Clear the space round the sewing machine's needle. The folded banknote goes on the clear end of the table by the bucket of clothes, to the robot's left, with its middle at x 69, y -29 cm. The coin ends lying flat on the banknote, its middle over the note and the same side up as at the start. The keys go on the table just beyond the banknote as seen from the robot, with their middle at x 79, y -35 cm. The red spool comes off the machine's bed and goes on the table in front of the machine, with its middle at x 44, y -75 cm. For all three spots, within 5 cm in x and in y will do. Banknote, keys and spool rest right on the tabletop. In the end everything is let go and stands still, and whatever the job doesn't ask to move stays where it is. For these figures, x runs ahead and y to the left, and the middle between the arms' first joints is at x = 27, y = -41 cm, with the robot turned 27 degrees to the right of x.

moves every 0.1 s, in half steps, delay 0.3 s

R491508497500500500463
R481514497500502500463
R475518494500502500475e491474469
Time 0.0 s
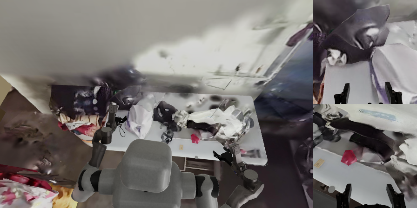C558 R608777341470559575593502536065e575749230 L443778398515559579599498483071e409762273

R481512495500500500493e509466466
R478518489
R477516494498500498500
R473518494e488480478
R473518494500502500500e490478477
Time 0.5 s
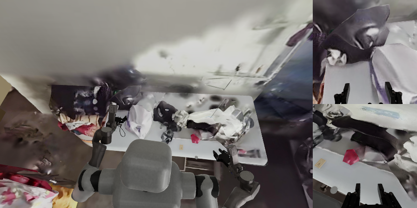C558 R604779340471559575594501535034e573746226 L443778398515559579599498483071e409762273

R470520491
R470518493498502500500
R479512495
R479512495
R479516495e490486488
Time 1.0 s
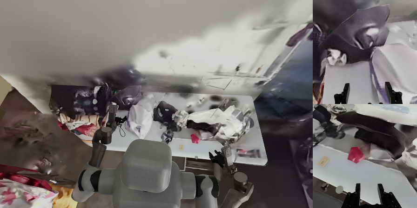C558 R598784338473560575594501533034e570742222 L443778398515559579599498483071e409762273

R475518494500502500500e489482484
R472518492
R470518493498502500500
R473518494
R473516494
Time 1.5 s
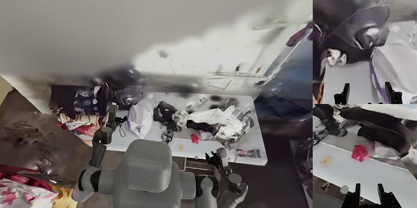C558 R593787337475560576595500532034e566740219 L443778398515559579599498483071e409762273

R475516494500502500500e499478484
R477518496e505474483
R474518492
R479516495498502500500
R481514495
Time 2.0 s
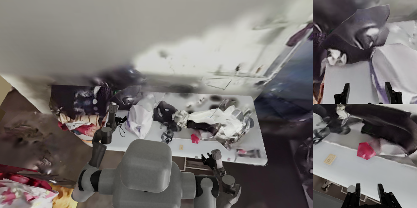C558 R587792336477561576596500529034e563737217 L443778398515559579599498483071e409762273

R481512497e512480488
R485512496e522476488
R483512495
R485512494
R489510496
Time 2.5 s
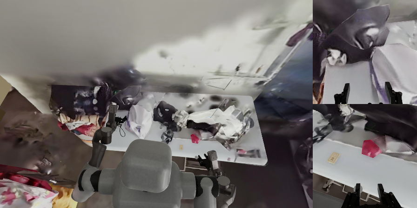C558 R583795336478561576596500528034e563734215 L443778398515559579599498483071e409762273

R491510495e515484493
R495506497e521482492
R491508495498500500500
R494508499
R492508499
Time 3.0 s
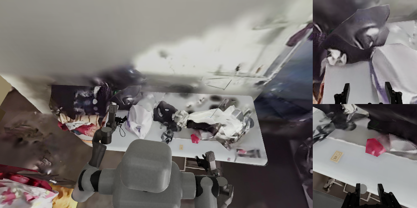C558 R581796335478561576596500528034e565732214 L443778398515559579599498483071e409762273

R494508499e514490498
R494508499e516488497
R493510495
R493510497
R493510497
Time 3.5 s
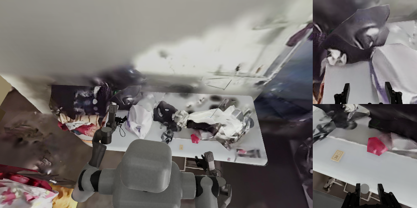C558 R580798335478561576596500528034e567730213 L443778398515559579599498483071e409762273

R494508499
R496508499
R496508499500502500500e510492498
R496506499e512490498
R493504497
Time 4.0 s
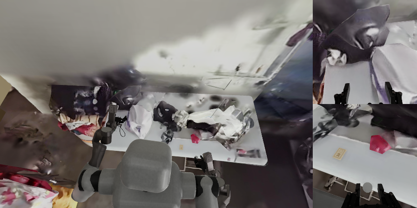C558 R579800334478561576596500528034e568729213 L443778398515559579599498483071e409762273

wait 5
R500502502
R499504504
R499506506
R499508506
R501508506
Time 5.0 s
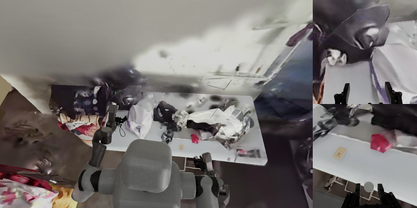C558 R578801334479561576596500527034e569729213 L443778398515559579599498483071e409762273

R501506506
R501506506
R499508504
R501510504
R501510504
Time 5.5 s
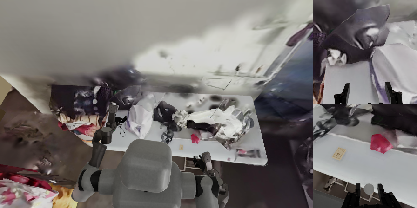C558 R578802336478561576596500527034e570730214 L443778398515559579599498483071e409762273

R501506504
R500504502
R500506502
R500506502
R500504502
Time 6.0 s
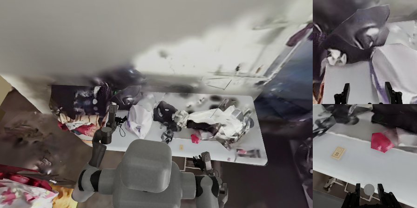C558 R578804336479561576596500527034e570732214 L443778398515559579599498483071e409762273

R500504502
R500506500
R500506500
R502508500
R500500500
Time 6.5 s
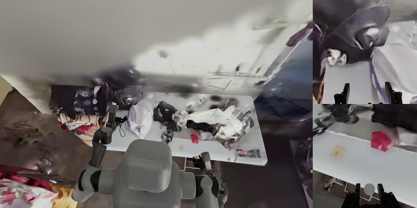C558 R577805336478561576596500527034e570732215 L443778398515559579599498483071e409762273

R500500500
hold
hold
hold
R500504500500500500495
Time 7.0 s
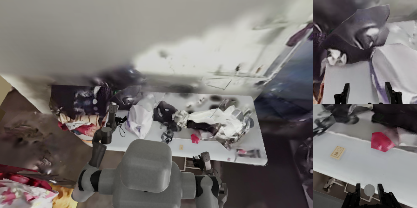C558 R577805337479561576596500527034e570732215 L443778398515559579599498483071e409762273

R500508500502500500495
R500506500500500500486
R500506498498500500486
R499506496498500500486
R499504496500500500488
R499504496500500500493
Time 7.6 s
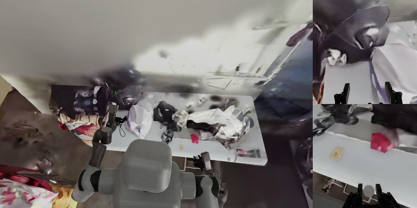C558 R578805337479561577596499527022e570733215 L443778398515559579599498483071e409762273

R499504496498500500493
R499504496498500500493
R499504496
R499496496
R499488496
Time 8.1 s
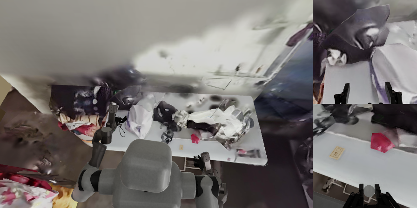C558 R578805337479560577596499527022e570732215 L443778398515559579599498483071e409762273

R500474498
R500460500
R502472500
R502490500
hold
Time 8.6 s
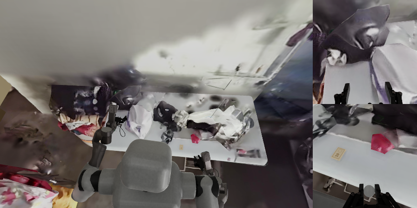C558 R577800337479561576596500527022e570731214 L443778398515559579599498483071e409762273

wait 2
R491498506
R482496513
R473494521
R473494521
R473494519
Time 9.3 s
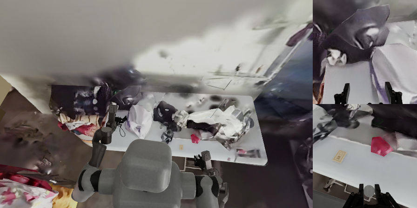C558 R575800338479562576596500527022e570731214 L443778398515559579599498483071e409762273

R473494519
R473494521
R473494521
R473494521
R473492521
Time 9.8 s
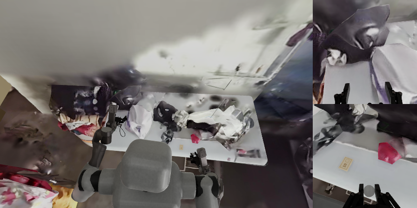C558 R570799341479562576596500527022e569734215 L443778398515559579599498483071e409762273

R473492521
R480494515
R480496515
R477498518
R473496521e506514511
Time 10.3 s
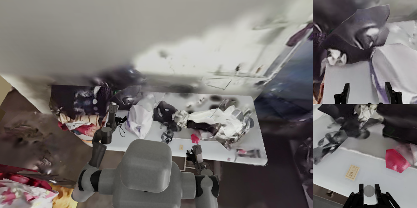C558 R564799346479562576596500527022e569737218 L443778398515559579599498483071e409762273

R475496518e508514511
R474496516
R478496516
R480496515
R482496515
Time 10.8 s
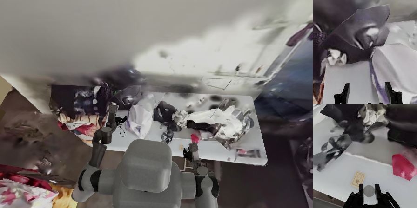C558 R559799349479562576596500527022e569740220 L443778398515559579599498483071e409762273

R484496513
R488498510
R491502510
R493506507
R495510505
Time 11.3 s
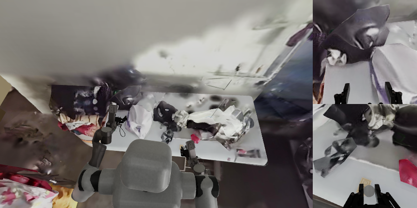C558 R555798352479561576596500527022e569743222 L443778398515559579599498483071e409762273

R493508505
R495506505
R495506505
R495506505
R495506505
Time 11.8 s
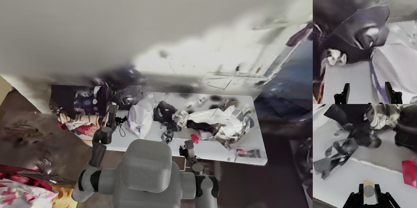C558 R553800353479561576596500527022e568744223 L443778398515559579599498483071e409762273

R495506505e509502505
R495506505e509502505
R495504505
R498504502
R500506502
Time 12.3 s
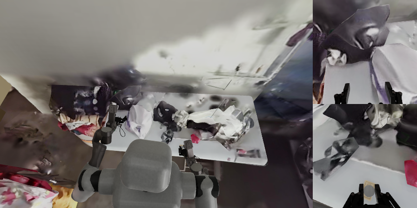C558 R553802353479561576596500527022e568745224 L443778398515559579599498483071e409762273

R500508502
R498508502
R498504502
hold
hold
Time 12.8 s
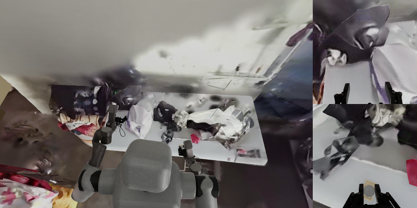C558 R552803354479561576596500527022e569745224 L443778398515559579599498483071e409762273

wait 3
R500500500500500500517
R500500500500500500517
R500500500500500500513
hold
hold
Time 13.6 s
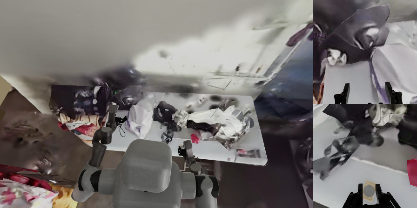C558 R552804354479561576596500527035e569745224 L443778398515559579599498483071e409762273

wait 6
R504478499504500501500
R508458499507500503500
R519466495
R527484493
R531492493
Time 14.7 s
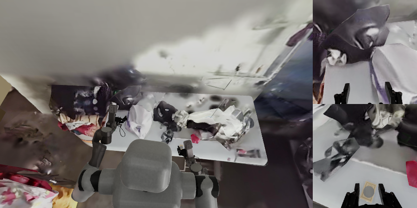C558 R553800354478559578596500527038e569744224 L443778398515559579599498483071e409762273

R532492495
R532492495
R532492495
R529494493
R529494493502500500500
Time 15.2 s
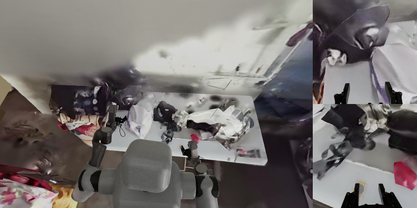C558 R560797353478558578596500527038e571742222 L443778398515559579599498483071e409762273

R529494493
R533498492
R533496492
R533496492
R531496493
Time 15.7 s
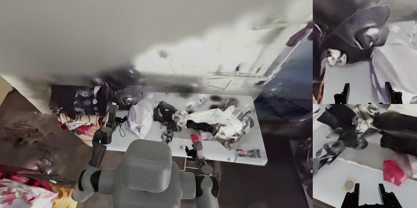C558 R566795352478558579596500527038e573740221 L443778398515559579599498483071e409762273

R531498493
R523498494
R523496494
R525494494
R531492493
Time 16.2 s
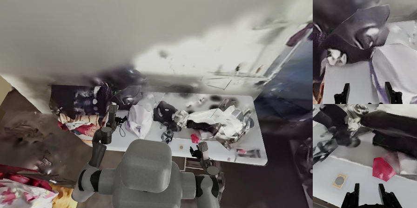C558 R574794350478558579596500527038e575738220 L443778398515559579599498483071e409762273

R531492493
R531492493
R531492493
R531492493502500500500
R521496494
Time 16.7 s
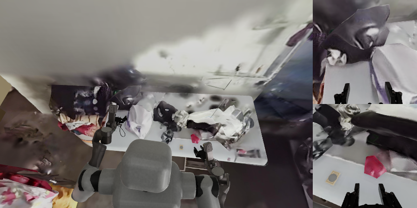C558 R580792349478558579596500527038e577737220 L443778398515559579599498483071e409762273

R545476490
R571448486
R581432485
R569428487
R537456494
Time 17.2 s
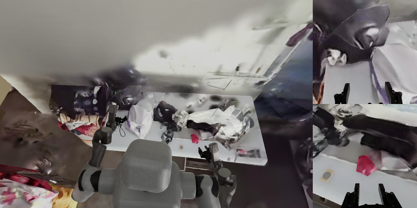C558 R590786347477556579596501528038e579735219 L443778398515559579599498483071e409762273

R514484498
hold
hold
hold
hold
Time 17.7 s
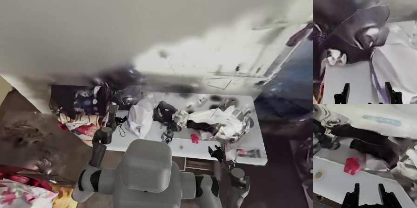C558 R598777346478557579596500527038e582732219 L443778398515559579599498483071e409762273

L520504487496508501481
L540508475494516501481
L557510466492520503488
L560514462490522504500
L564512461492524503500e462480514
L563508465492524503500e457476523
L563508465493526505500
